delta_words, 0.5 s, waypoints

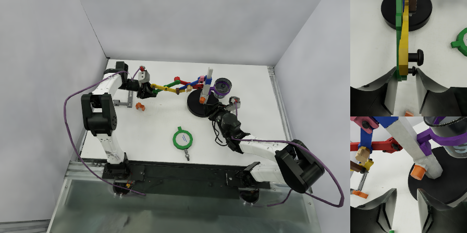R 173 777 474, -22 14 96, 82 56 11, 34. L -109 768 551, 94 34 8, 8 1 -100, 27. Camera 930, 0 88 47, 100 0 0

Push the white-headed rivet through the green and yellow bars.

R right 62 down 25 near 2 tipaway 2 ccw 6 tipright 12 L right 0 close 27
